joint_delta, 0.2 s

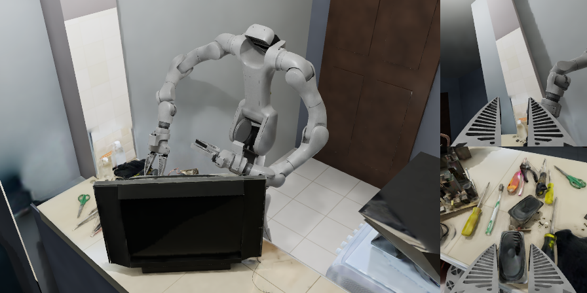R joints -87 -63 -20 -119 74 -47 -22, 493 -240 34, 54 19 -82, 34 -94 0, 65. L joints 94 30 19 -86 -31 -45 -54, 413 -7 284, 34 -89 29, -87 -42 -26, 55. Camera 1511 1123 1347, -61 -55 -56, -67 74 0

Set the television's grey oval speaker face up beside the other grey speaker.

R499500500499502499499502 L500500500500500500500501
